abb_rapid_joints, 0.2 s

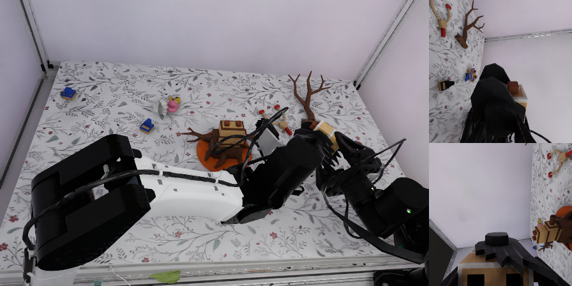R joints 71 73 24 45 55 103, 246 -156 231, 97 23 -2, -6 17 -98, 74. L joints -72 109 72 26 -26 -90, 243 -108 245, 70 -70 -15, 5 -17 98, 29. Camera -122 206 699, 62 -18 -77, -10 -98 15
T_ROB_R: MoveAbsJ [70.6,72.7,24.3,45.3,54.6,103.1], vmax, fine, tool0;
T_ROB_R: g_MoveTo 74.4;
T_ROB_L: MoveAbsJ [-71.6,109.2,72.0,25.9,-26.5,-90.4], vmax, fine, tool0;
T_ROB_L: g_MoveTo 29.3;

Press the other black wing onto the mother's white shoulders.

T_ROB_R: MoveAbsJ [72.3,72.8,24.8,46.6,48.5,102.7], vmax, fine, tool0;
T_ROB_R: g_MoveTo 61.4;
T_ROB_L: MoveAbsJ [-69.7,110.6,72.8,25.4,-24.2,-90.8], vmax, fine, tool0;
T_ROB_L: g_MoveTo 17.5;
